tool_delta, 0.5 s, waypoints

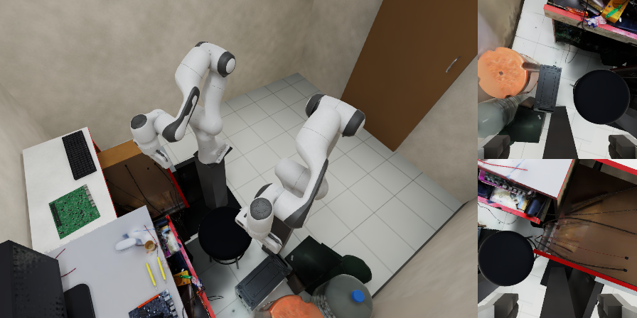R -402 979 695, 0 100 1, -79 -1 62, 61. L 74 974 316, 2 100 1, -77 1 64, 78. Camera 1429, 0 81 59, 100 0 0

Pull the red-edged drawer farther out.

R558431576499509512439
